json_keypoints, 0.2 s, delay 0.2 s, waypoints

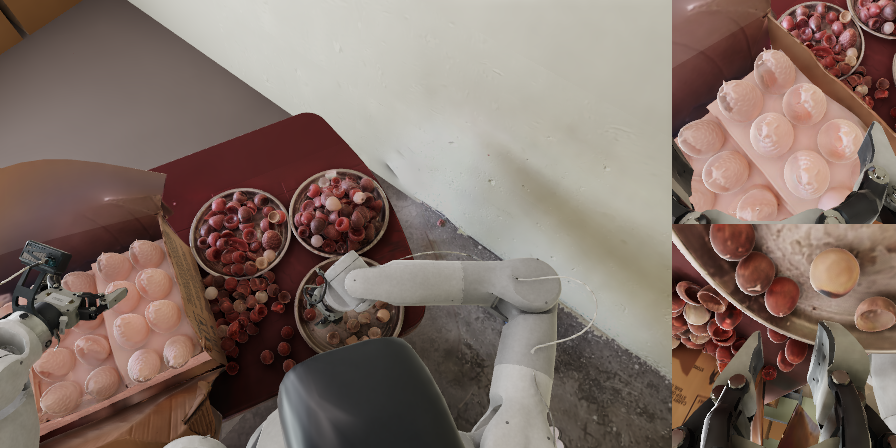R 330 47 68, 4 33 -94, -76 -60 -24, 35. L 360 439 342, 75 -30 -58, -39 -92 -2, 126. Camera 43 17 1169, 42 -3 -91, -9 -100 -1
{"right": {"points": [325.9, 7.7, 181.0, 351.3, 64.1, 74.6, 309.5, 30.9, 61.2]}, "left": {"points": [269.2, 475.1, 411.7, 331.3, 371.2, 340.4, 387.7, 506.1, 342.9]}}

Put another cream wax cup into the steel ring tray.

{"right": {"points": [338.2, 67.8, 182.8, 370.4, 127.6, 80.2, 329.9, 95.9, 63.3]}}
